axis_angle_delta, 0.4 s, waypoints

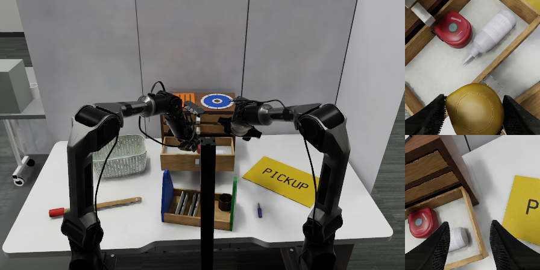R 393 -133 211, 71 -6 -70, -32 -92 -25, 40. L 360 37 192, 37 -25 -89, -74 -66 -13, 55. Camera -657 28 870, 84 -3 -54, -4 -100 0

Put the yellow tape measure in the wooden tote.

right position: 0.0 0.0 0.0; gripper: 4.0
left position: -8.6 -3.5 -5.0; rotation: 0.00 0.09 -1.00 32.2; gripper: 1.4
